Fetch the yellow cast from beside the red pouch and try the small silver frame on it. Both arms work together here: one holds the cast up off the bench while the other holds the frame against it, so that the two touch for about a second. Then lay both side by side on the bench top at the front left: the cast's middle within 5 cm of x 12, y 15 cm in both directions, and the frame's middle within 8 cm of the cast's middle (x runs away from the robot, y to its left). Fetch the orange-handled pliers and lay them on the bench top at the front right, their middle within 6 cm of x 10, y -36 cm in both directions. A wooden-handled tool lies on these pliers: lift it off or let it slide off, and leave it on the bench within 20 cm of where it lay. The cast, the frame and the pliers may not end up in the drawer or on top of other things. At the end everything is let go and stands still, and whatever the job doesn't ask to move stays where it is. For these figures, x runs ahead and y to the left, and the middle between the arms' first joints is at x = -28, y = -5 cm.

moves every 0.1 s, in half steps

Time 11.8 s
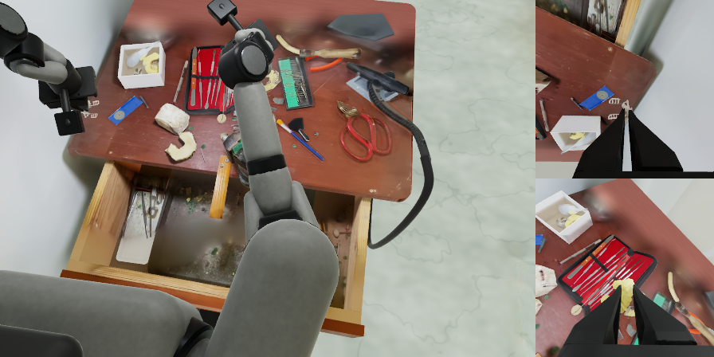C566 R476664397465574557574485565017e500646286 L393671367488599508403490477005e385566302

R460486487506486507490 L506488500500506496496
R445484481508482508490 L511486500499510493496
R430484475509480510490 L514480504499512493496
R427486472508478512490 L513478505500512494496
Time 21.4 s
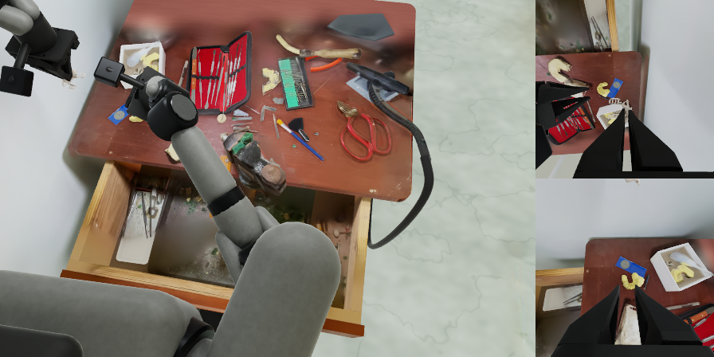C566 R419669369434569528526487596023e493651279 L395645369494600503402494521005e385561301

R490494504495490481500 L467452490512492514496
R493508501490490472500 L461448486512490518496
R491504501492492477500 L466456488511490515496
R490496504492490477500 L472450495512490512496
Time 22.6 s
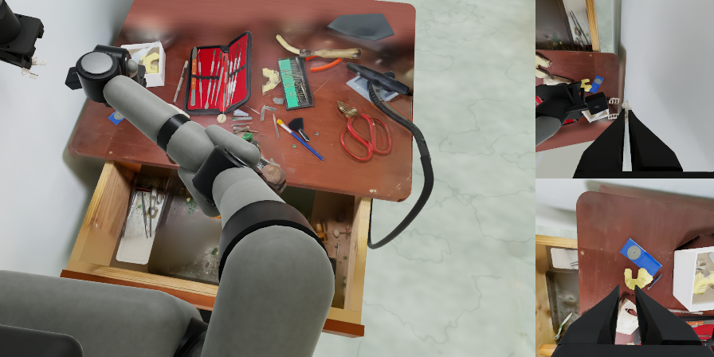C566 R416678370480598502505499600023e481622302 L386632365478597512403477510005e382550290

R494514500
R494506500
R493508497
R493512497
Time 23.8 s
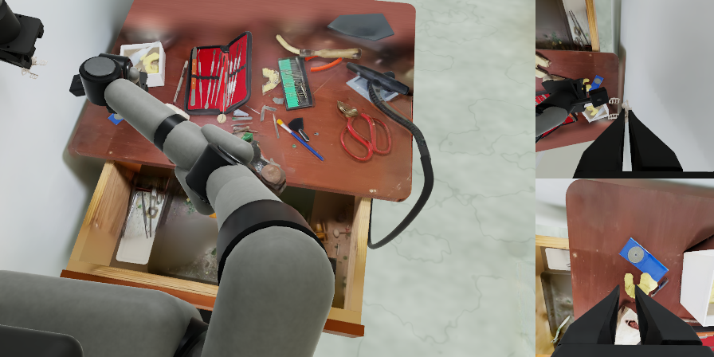C566 R416683370481598502505499600023e479620302 L386632365478597512403477510005e382550290

R496496498
R496498498
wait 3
R493510501502496501500
R486518503504494502500
R488524502
R496528500
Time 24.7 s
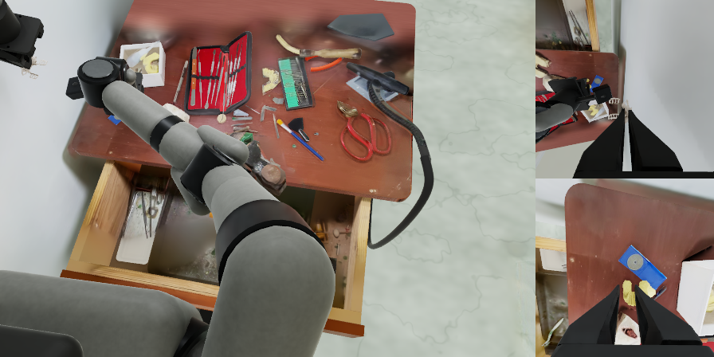C566 R413685371480598504501496600023e477620302 L386632365478597512403477510005e382550290

R500520500
R501510498
R500504500501502503478
R500504500501502503478
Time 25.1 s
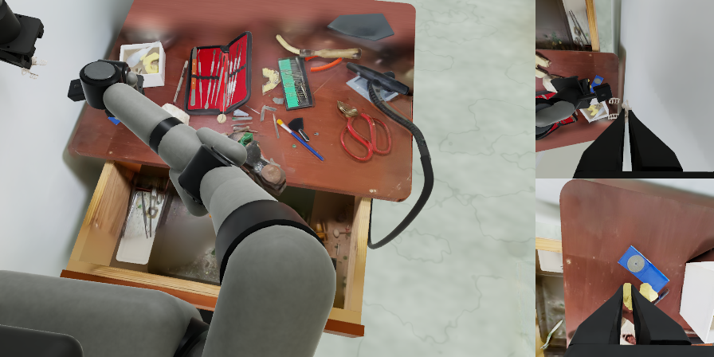C566 R413686371480598504501496600012e477620302 L386632365478597512403477510005e382550290

R501504498499502502489
R503506499498502499490
R503504499500500500490
R504504500
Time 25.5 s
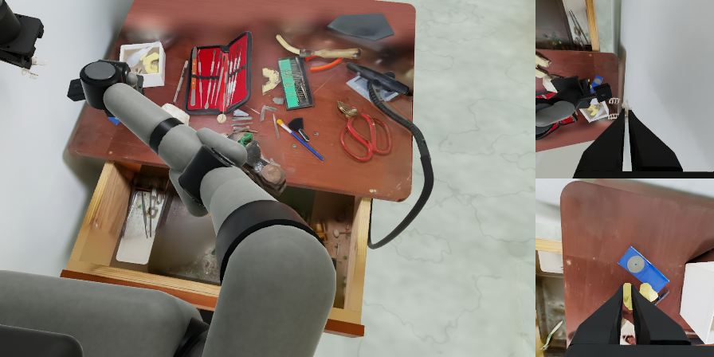C566 R413686371479598504501496600012e477621302 L386632365478597512403477510005e382550290

R503504499
R498478495
R495450491
R492446477500502500490
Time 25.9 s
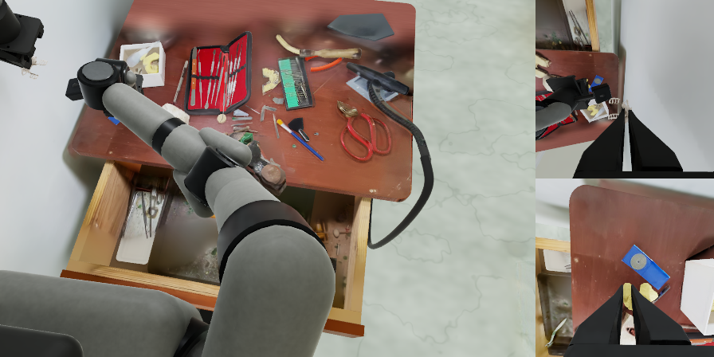C566 R413682369480598504502496600012e479621302 L386632365478597512403477510005e382550290

R494454469502504501490
R498478458
R510492461498504499490
R511500463
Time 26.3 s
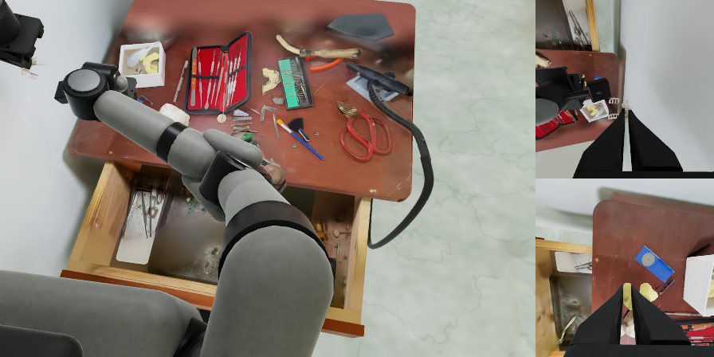C566 R413678362480598506505495600012e484623301 L386632365478597512403477510005e382550290

R507498464498504499490
R505500467
R506502470497502501490
R510506472
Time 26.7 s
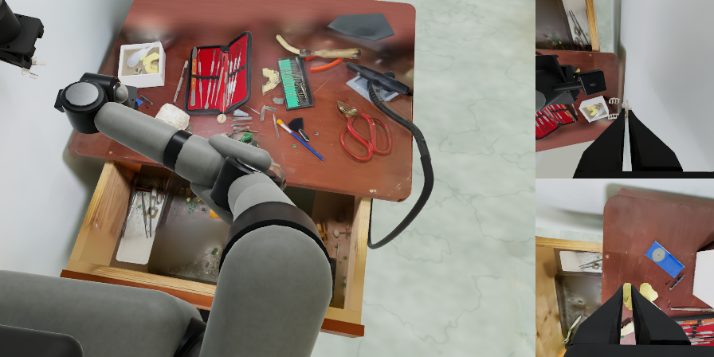C566 R414677357480598507507495600012e487625300 L386632365478597512403477510005e382550290

R510508472497502501490e520500498
R508508475e517498501
R509502484
R503492497
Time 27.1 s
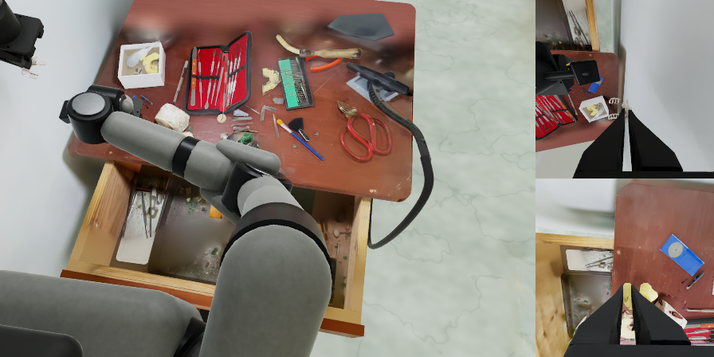C566 R416680352479598504509498600012e490626299 L386632365478597512403477510005e382550290

R502494494503502499490
R504498491
R503498493
R503498493
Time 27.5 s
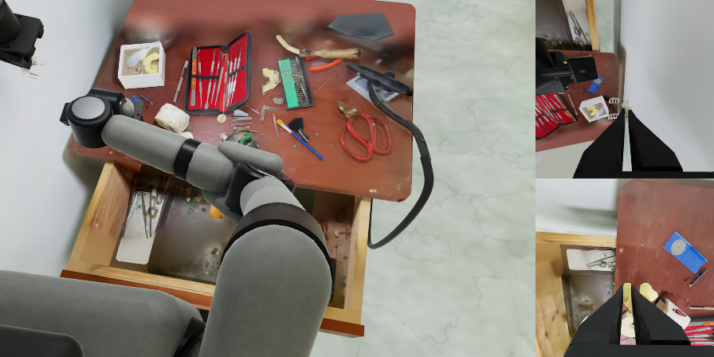C566 R417680351480598505510497599012e491626299 L386632365478597512403477510005e382550290

R504498491
R500498494
hold
hold
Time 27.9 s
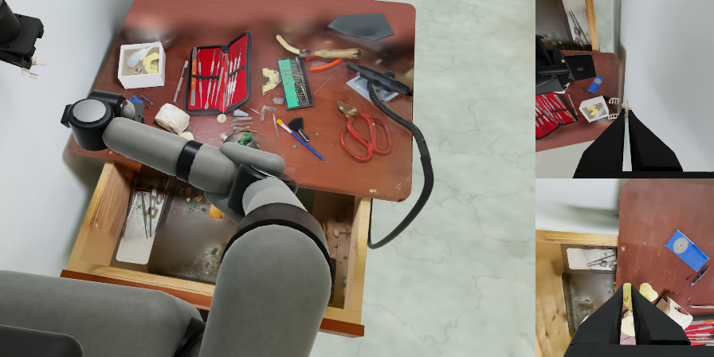C566 R417680350480598505509497600012e492627299 L386632365478597512403477510005e382550290

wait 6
R500514504505504498490
R497532507508506497490
R496538500
R495532496
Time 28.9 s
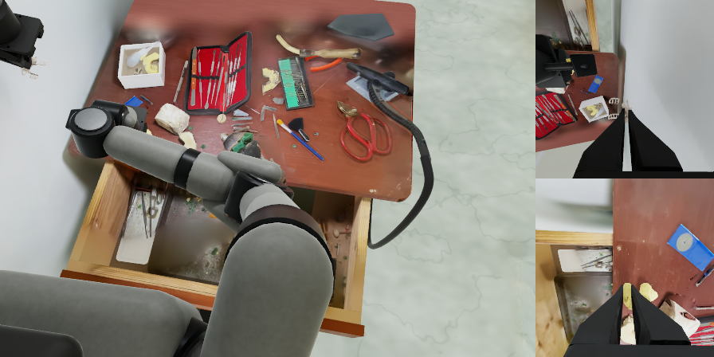C566 R418685351482598510513493599012e491629297 L386632365478597512403477510005e382550290

R496514500
R496504500
R496500500500500500514
R497502501500500500512
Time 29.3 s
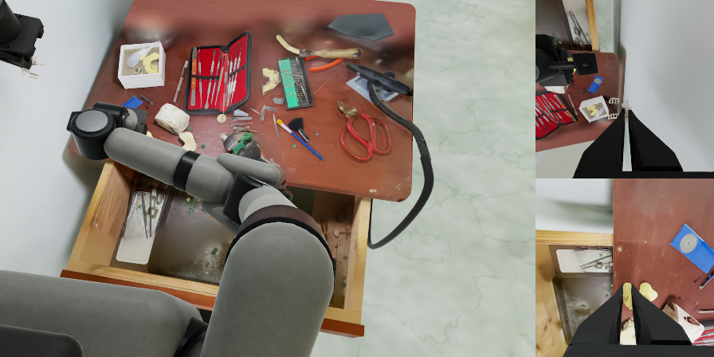C566 R417686351482598510512492599017e490630297 L386632365478597512403477510005e382550290

R498502499500500500509
hold
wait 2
R504470500
R507442499
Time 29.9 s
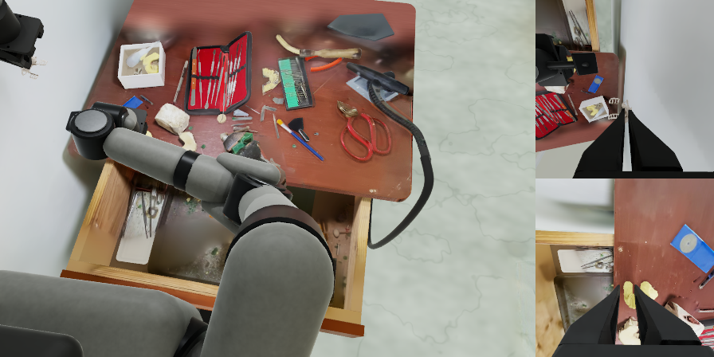C566 R417686350482598509512493599022e490630297 L386632365478597512403477510005e382550290

R524428504 L508518497
R543436507 L515538495501502498496
R555452508 L519548491
R564460514 L523556486
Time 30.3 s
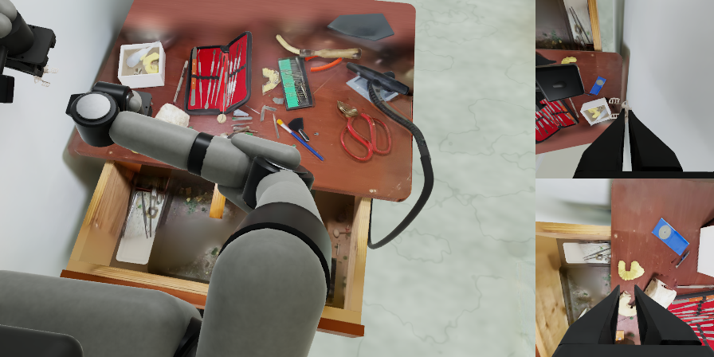C566 R425672352482598510512492599022e499622300 L388639365478597513403477510005e381552291

R563458516501500498500 L523560488499500497496
R565458516 L528566486
R544474510 L517544490
R544482514503496499500 L517542490499502497496
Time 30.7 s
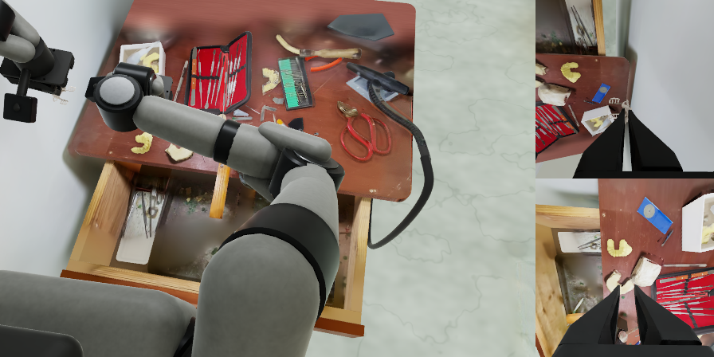C566 R436666355483598512512490599022e509618300 L391649363480597513403478509005e380555293

R553486518503492497500e550472495 L525548493
R569484527503496497500e555466493 L530562486499504497496
R552484526506498496500 L517546485
R547486522506496496500 L517538490
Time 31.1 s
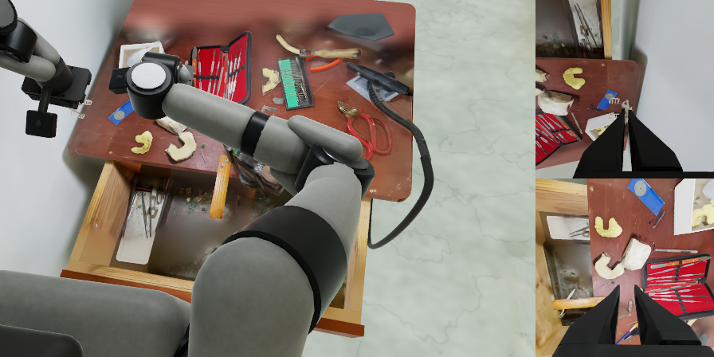C566 R447664360484598514509487599022e517614299 L395658361481597513403480510005e380558295

R549490523505492498500 L519540495503502499496
R568488533508496497500 L525550491
R552492522505500498500 L517542485
R543496516503496497500 L515534491498502499496
